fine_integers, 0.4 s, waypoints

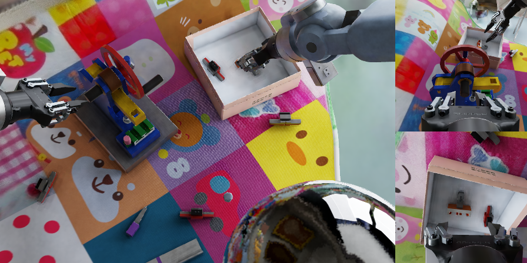R 549 -260 87, 49 14 -86, -28 96 0, 74. L 536 118 209, 22 -68 -70, -95 -32 1, 36. Camera 33 93 1113, 35 -15 -92, -40 -92 0
54896,-25957,8739,-3757,25861,1028,7414,53560,11766,20895,20629,-14806,8618,3618

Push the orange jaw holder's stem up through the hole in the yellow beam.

55706,-27300,7754,-2247,25802,632,7446,53556,11754,20886,20625,-14792,8637,3662
